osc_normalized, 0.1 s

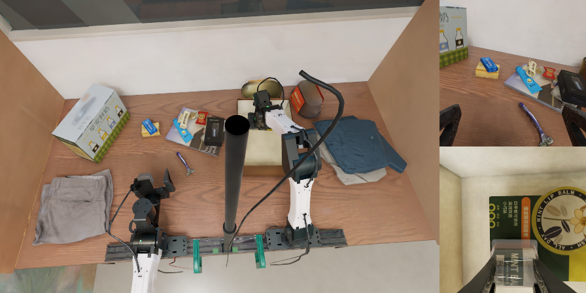R 501 -171 68, 42 6 -91, -8 -99 -10, 30. L 239 250 173, 99 1 -16, 4 -98 19, 94. Camera -104 18 1007, 47 -2 -88, -6 -100 -2

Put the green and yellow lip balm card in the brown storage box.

[0.005, 0.002, -0.032, -0.005, 0.003, -0.007, 0.42, 0.000, 0.000, 0.000, 0.000, 0.000, 0.000, -1.00]
